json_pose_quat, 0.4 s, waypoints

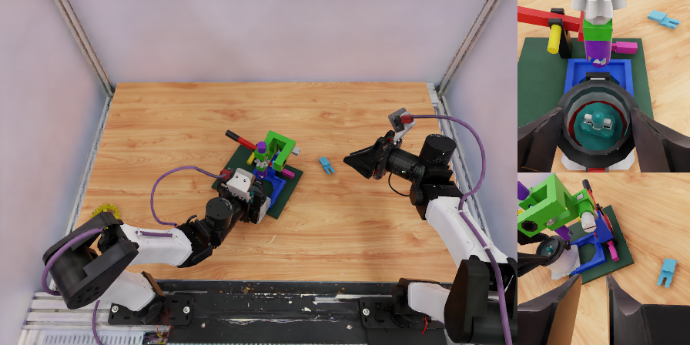R 321 -184 214, 60 78 -18, 68 -62 -40, 26. L 280 66 105, 86 -45 -25, -46 -89 0, 65. Camera -172 22 954, 52 2 -86, 1 -100 -2
{"right": {"position": [0.321, -0.184, 0.214], "rotation": [0.396, -0.744, -0.186, -0.506], "gripper": 0.026}, "left": {"position": [0.280, 0.066, 0.105], "rotation": [0.144, 0.769, -0.189, 0.594], "gripper": 0.065}}

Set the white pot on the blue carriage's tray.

{"right": {"rotation": [0.396, -0.744, -0.185, -0.505], "gripper": 0.027}, "left": {"position": [0.312, 0.049, 0.115], "rotation": [0.151, 0.759, -0.183, 0.606], "gripper": 0.052}}
